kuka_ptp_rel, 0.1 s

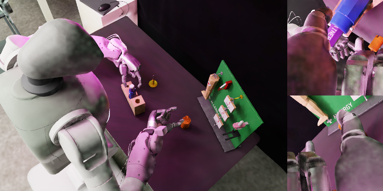R joints -9 -51 66 110 95 4 -5, 432 -252 139, 94 -30 16, -32 -94 10, 60, tips -56 -61 201, -53 -134 201, -26 -78 97, -6 -81 91, 13 -87 80. L joints 49 -40 22 77 -105 14 38, 380 40 101, -47 -53 -71, 76 -65 -1, 57, tips -56 65 195, -57 134 196, -28 80 95, -8 83 91, 11 89 81. Camera -20 -527 1156, 33 39 -86, 77 -64 0

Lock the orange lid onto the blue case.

R: PTP_REL {A1 0.69, A2 0.10, A3 0.31, A4 -3.48, A5 5.66, A6 -5.43, A7 -1.21}
R: GRIP(62.9)
L: GRIP(59.6)
